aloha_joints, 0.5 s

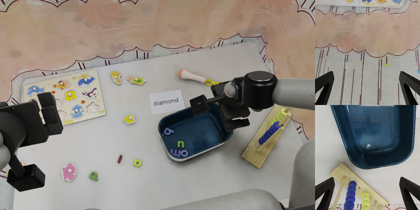R joints -55 74 -74 -141 -6 58 -58, 302 -198 175, -1 -2 -100, 100 -4 -1, 89. L joints 48 78 126 -135 19 -67 -80, 281 244 458, 77 -5 -64, 3 100 -5, 89. Camera 19 69 871, 45 -11 -88, -23 -97 0
[0.844, 1.358, 2.191, -2.354, 0.325, -1.169, -1.401, 0.99, -0.955, 1.292, -1.299, -2.457, -0.112, 1.006, -1.019, 0.99]

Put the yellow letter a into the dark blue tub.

[0.791, 1.365, 2.079, -2.339, 0.309, -1.154, -1.405, 1.00, -0.955, 1.292, -1.299, -2.457, -0.112, 1.006, -1.019, 0.99]
